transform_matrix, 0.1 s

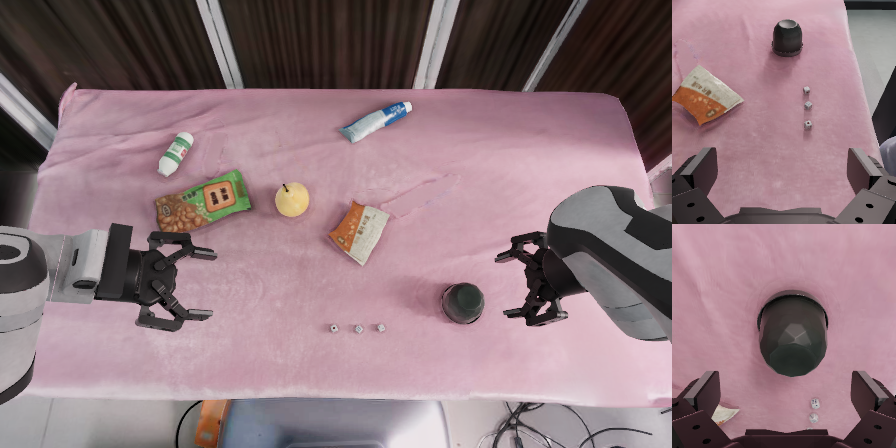R 400 -324 136, 3 44 -90, -100 0 -4, 85. L 401 166 210, 0 -82 -57, -100 -1 0, 84. Camera 232 -37 851, 38 0 -93, -3 -100 -1
right matrix: 0.017 -0.999 0.033 0.400 -0.900 -0.001 0.435 -0.324 -0.435 -0.037 -0.900 0.136; gripper: 0.085
left matrix: 0.006 -1.000 0.005 0.401 -0.570 -0.007 -0.822 0.166 0.822 0.002 -0.570 0.210; gripper: 0.084

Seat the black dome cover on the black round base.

right matrix: 0.008 -1.000 -0.002 0.395 -0.906 -0.008 0.424 -0.327 -0.424 -0.001 -0.906 0.137
left matrix: 0.006 -1.000 0.004 0.401 -0.569 -0.007 -0.822 0.166 0.822 0.003 -0.569 0.210; gripper: 0.085
